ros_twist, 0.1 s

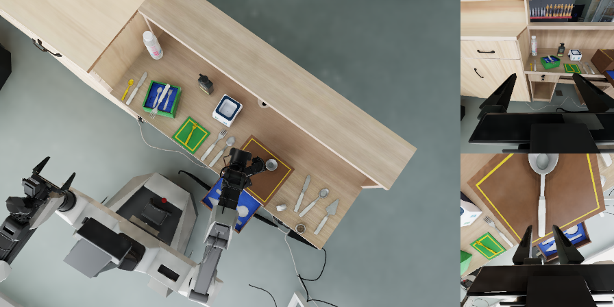R 456 -256 168, 25 -21 -94, -62 -79 1, 37. L 126 327 284, 100 0 -9, 0 -100 -1, 105. Camera 355 -239 1499, 10 6 -99, 51 -86 0

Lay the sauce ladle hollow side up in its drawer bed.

right_twist: {linear: {x: -0.007, y: -0.012, z: -0.092}, angular: {x: 0.01, y: 0.04, z: -0.01}}
right_gripper: {position: 0.037}
left_twist: {linear: {x: 0.000, y: 0.000, z: 0.000}, angular: {x: 0.00, y: 0.00, z: 0.00}}
left_gripper: {position: 0.105}
